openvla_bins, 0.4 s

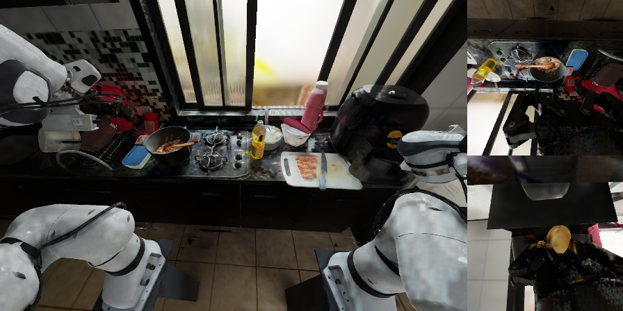R 763 -75 742, 16 -23 96, -99 -9 14, 49. L -408 -124 570, 8 24 97, -100 2 7, 87. Camera 717, -4 -70 -71

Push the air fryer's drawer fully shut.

132 142 95 115 124 127 221 128 128 128 128 128 128 254
